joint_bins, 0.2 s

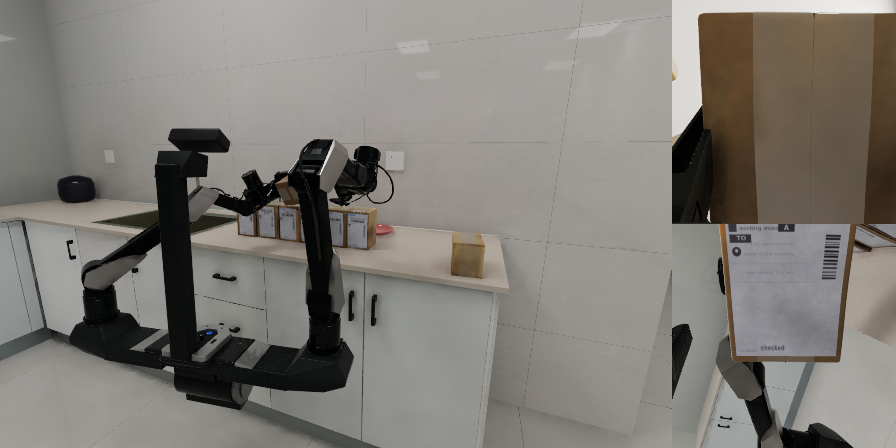R joints -17 77 -54 -6 67 50, 300 -269 260, 63 77 -9, 26 -32 -91, 106. L joints -40 148 -126 -50 -44 -93, 407 -154 255, 5 -94 34, -26 32 91, 79. Camera -737 -523 371, 95 20 -22, 21 -98 0

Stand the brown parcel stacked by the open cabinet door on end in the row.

141 145 107 146 131 115 254 136 127 129 125 106 126 149
